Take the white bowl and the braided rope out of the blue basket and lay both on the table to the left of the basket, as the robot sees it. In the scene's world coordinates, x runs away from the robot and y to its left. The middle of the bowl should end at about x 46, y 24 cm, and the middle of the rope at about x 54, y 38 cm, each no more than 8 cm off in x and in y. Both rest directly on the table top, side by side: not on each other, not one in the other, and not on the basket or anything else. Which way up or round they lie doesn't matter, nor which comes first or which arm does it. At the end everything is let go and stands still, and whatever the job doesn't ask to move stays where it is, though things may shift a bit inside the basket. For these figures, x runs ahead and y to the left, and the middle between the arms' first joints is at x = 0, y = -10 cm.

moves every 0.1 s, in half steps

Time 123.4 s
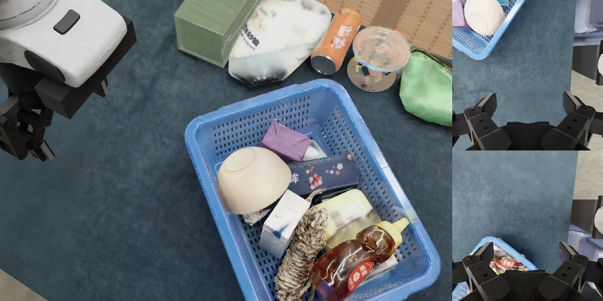C563 R568619257501600499452500412085e509534154 L459621319500600499449499414085e401534217

L510508506496500497481
L521516509494500494481
L552542524486500487484
L582566538476500481493
L611592554468502474500
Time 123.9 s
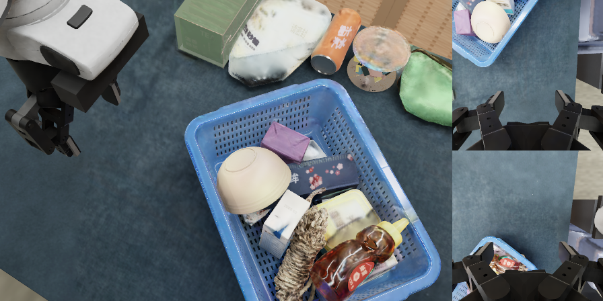C563 R568619257501600499452500412085e509534154 L465624321507600494450499413066e404532224

L631610566461504473500
L641622576458504473500
L646628583457504471500
L643630580458504473500
L635630575460504472500
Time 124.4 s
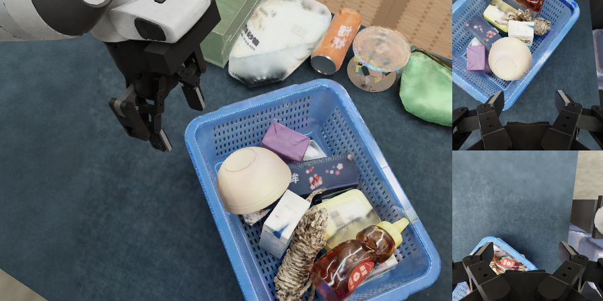C563 R568619257501600499452500412085e509534154 L488643330527592471449488415066e421527255

L612624553472504481500
L591616530483504489500
L563588512490504494500
L546562500495504496500
L530532500
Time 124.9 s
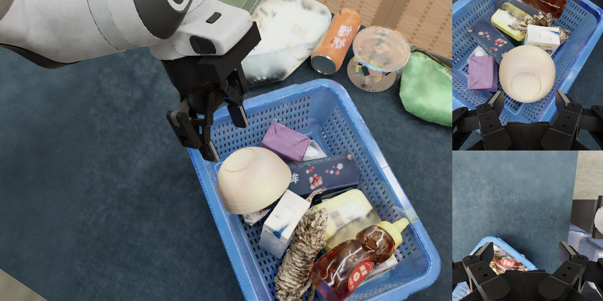C563 R568619257501600499452500412085e509534154 L501660333531586461447482417066e436533274

L518514504
L512506505
L509506504
L508508502
L507510501
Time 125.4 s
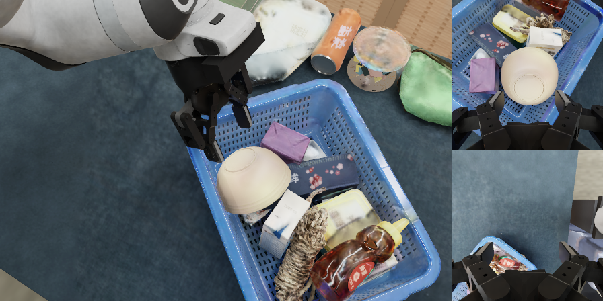C563 R568619257501600499452500412085e509534154 L502661334532586461446482418066e437533275

L505510502
L505508502
L503504501
hold
hold
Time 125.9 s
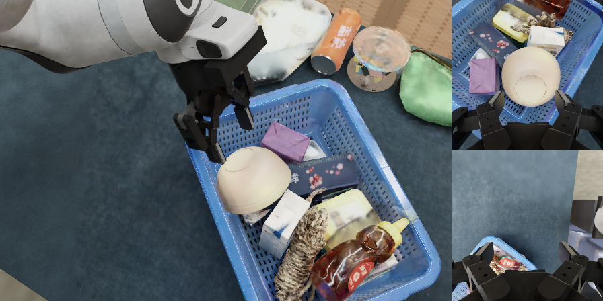C563 R568619257501600499452500412085e509534154 L503662334532586461446483418066e438534276

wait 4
L502508495
L504514491
L503516489
L505520488
L504522486
L504520486
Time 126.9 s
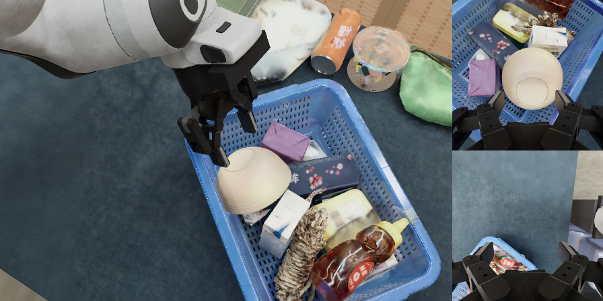C563 R568619257501600499452500412085e509534154 L504664333532586461446483418066e439535277

L503522485
L503522485
L500518487
L498512488
L497508490
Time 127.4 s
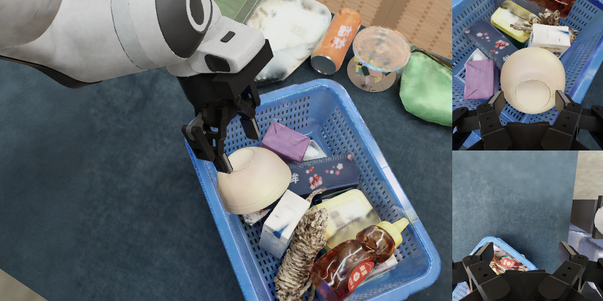C563 R568619257501600499452500412085e509534154 L505667332532586460446482418066e440536278

L495504491
L495504491
L495504491
L495502491
L497500495
L498498496
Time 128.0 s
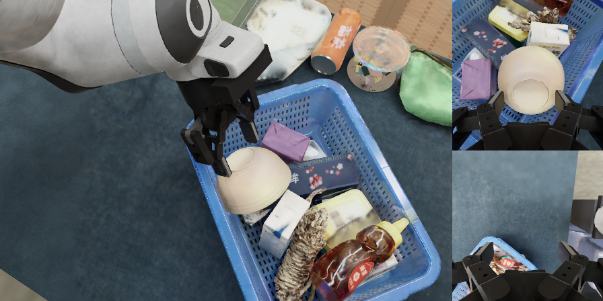C563 R568619257501600499452500412085e509534154 L505668331532586460446482418066e440536278

L499496498
L499494498
L499494498
L499494498
L499494498
L499496498
L498498501
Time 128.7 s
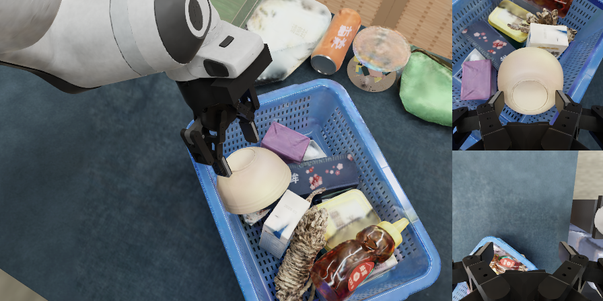C563 R568619257501600499452500412085e509534154 L505667331532586461446483418066e440535277

hold
hold
hold
L498502501498500501460
L498502501498500501460
L500502500498500501460
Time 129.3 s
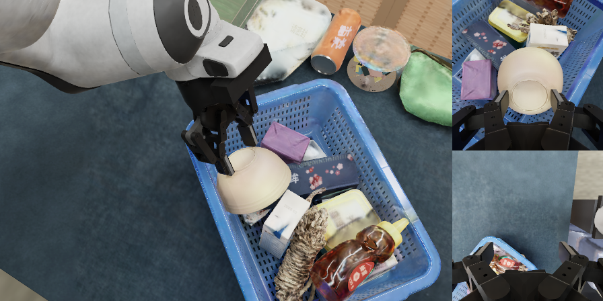C563 R568619257501600499452500412085e509534154 L505667331532586461446483418051e440535277

L500502500498500501460
L500502500498500501460
L500502500498500501460
L500502500498500501460
hold
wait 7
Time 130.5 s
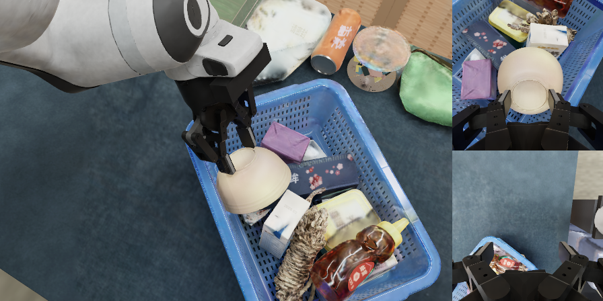C563 R568619257501600499452500412085e509534154 L505667331533586461446483418048e440535277

hold
hold
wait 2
L498488501
L497476504
L506448506
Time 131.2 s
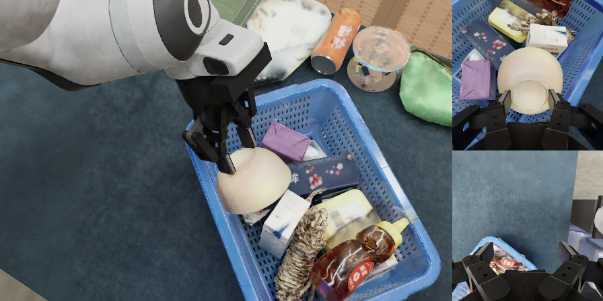C563 R568619257501600499452500412085e509534154 L505666331532586459446481418048e439535277

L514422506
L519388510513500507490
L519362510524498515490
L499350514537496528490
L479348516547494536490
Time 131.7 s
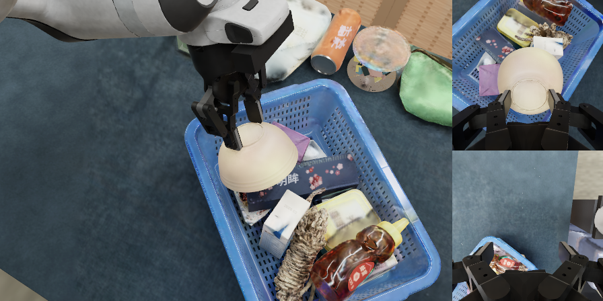C563 R568619257501600499452500412085e509534154 L506651335522592468448483416046e435532270

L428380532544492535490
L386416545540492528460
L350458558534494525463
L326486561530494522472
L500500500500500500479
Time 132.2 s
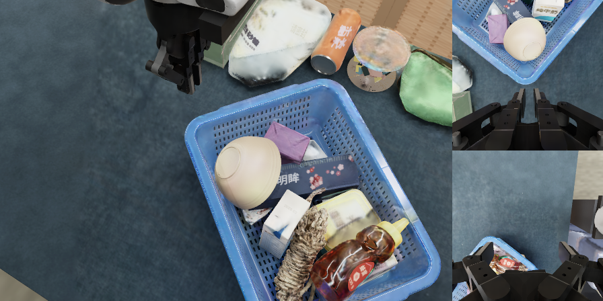C563 R568619257501600499452500412085e509534154 L486638345502599489454491412008e426528260

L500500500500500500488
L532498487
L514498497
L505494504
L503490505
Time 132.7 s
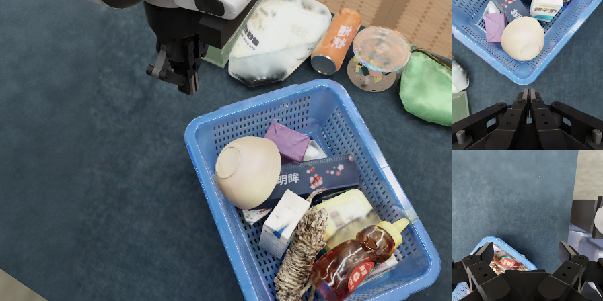C563 R568619257501600499452500412085e509534154 L488640344502599487453490412001e426528261

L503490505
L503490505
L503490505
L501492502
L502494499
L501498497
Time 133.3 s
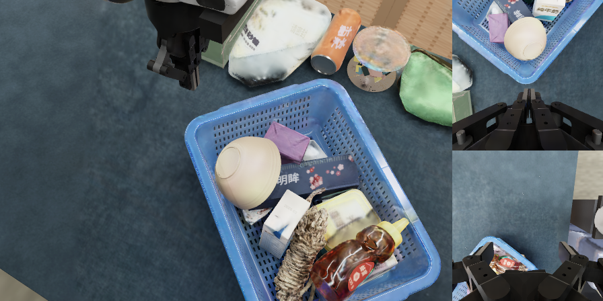C563 R568619257501600499452500412085e509534154 L488639345502599488453491412001e426528261

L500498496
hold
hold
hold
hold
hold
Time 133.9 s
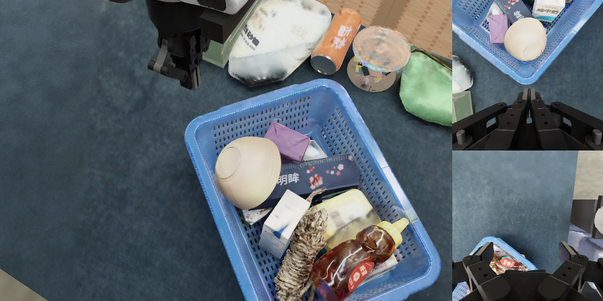C563 R568619257501600499452500412085e509534154 L488638345503599489453491412001e426528261

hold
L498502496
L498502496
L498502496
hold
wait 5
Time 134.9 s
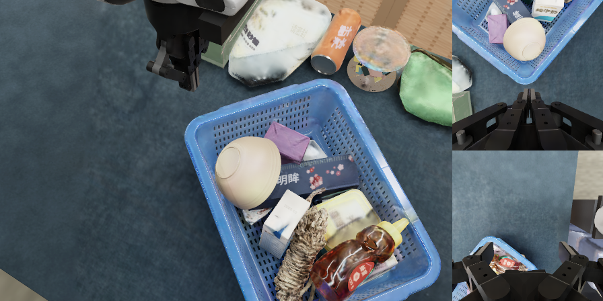C563 R568619257501600499452500412085e509534154 L488638344503599488453491412001e426528260

L504504498499496498540
L506510494498490496540
L513522486496476488540
L521532480493462483540
L529544473491448475540
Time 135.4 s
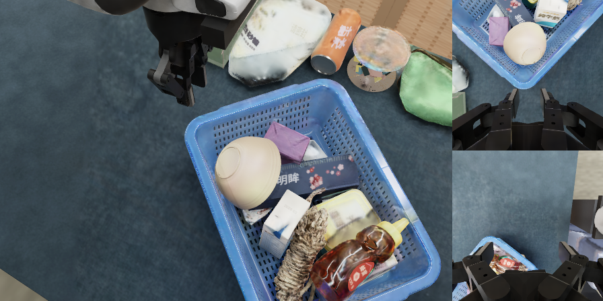C563 R568619257501600499452500412085e509534154 L489641342508599486461490408033e425528260

L530552468489438472535
L532556467490432469527
L530556468490428469519
L530558471489432472510
L529558473490436473500
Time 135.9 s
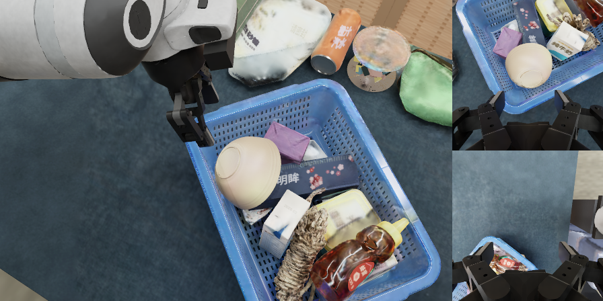C563 R568619257501600499452500412085e509534154 L495652336531594486496487401064e426528260

L527568479495456482500
L526580486498472492500
L524574494501486497500
L522564504502492499500
L517544511
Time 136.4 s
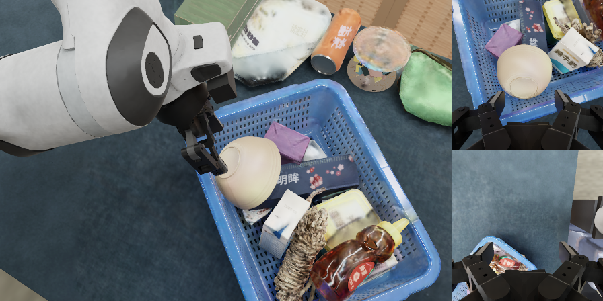C563 R568619257501600499452500412085e509534154 L498662331537592489510484402064e429528262

L513528516
L512516518
L514510517
L514508517
L514508517
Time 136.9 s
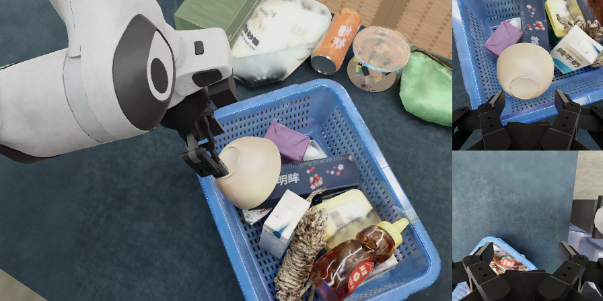C563 R568619257501600499452500412085e509534154 L498664332538592490511485402064e431529264

L512510514
L508510511
L506508508
L503504505
hold
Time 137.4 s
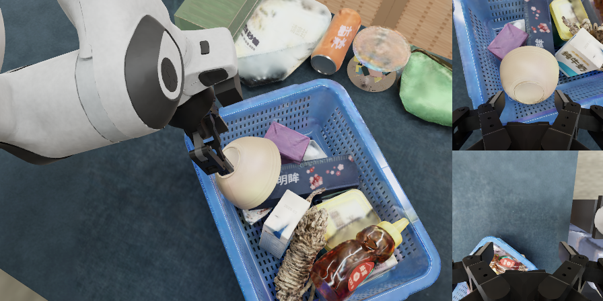C563 R568619257501600499452500412085e509534154 L500665333538592490511485402064e433530266

L498496501
L497496499
L496496497
L496496497
L496496497
L496496497
L496496497
L498496496
L498496496
L498496496
L498496496
L497498495
